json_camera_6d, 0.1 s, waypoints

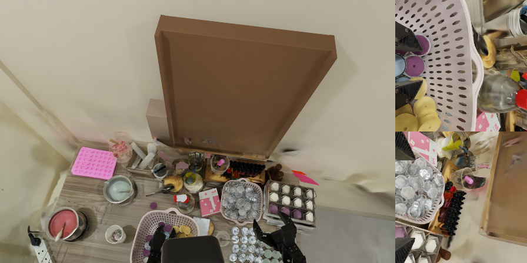R 287 344 1112, -26 -46 85, 96 -24 16, 108. L -143 465 1260, 17 -34 93, 97 23 -10, 47. Camera 1375, 2 -47 -88
{"right": {"position": [0.287, 0.344, 1.112], "rotation": [-0.127, -0.853, -0.506, 0.958, -0.238, 0.160], "gripper": 0.108}, "left": {"position": [-0.143, 0.465, 1.260], "rotation": [0.178, -0.913, -0.367, 0.969, 0.229, -0.098], "gripper": 0.047}}

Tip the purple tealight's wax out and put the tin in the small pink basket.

{"right": {"position": [0.287, 0.344, 1.112], "rotation": [-0.127, -0.853, -0.506, 0.958, -0.238, 0.160], "gripper": 0.108}, "left": {"position": [-0.143, 0.468, 1.264], "rotation": [0.181, -0.913, -0.367, 0.968, 0.232, -0.099], "gripper": 0.046}}
